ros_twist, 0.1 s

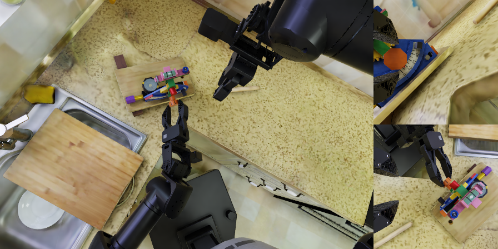R 501 -157 276, -2 14 -99, 71 -69 -11, 42. L 547 -48 98, 87 -33 -36, 0 75 -67, 51. Camera 363 79 799, 13 -20 -97, -36 -92 14

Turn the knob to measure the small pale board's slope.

right_twist: {linear: {x: 0.000, y: 0.000, z: 0.000}, angular: {x: 0.00, y: 0.00, z: 0.00}}
right_gripper: {position: 0.044}
left_twist: {linear: {x: -0.047, y: 0.019, z: 0.028}, angular: {x: 0.00, y: 0.00, z: 0.00}}
left_gripper: {position: 0.052}
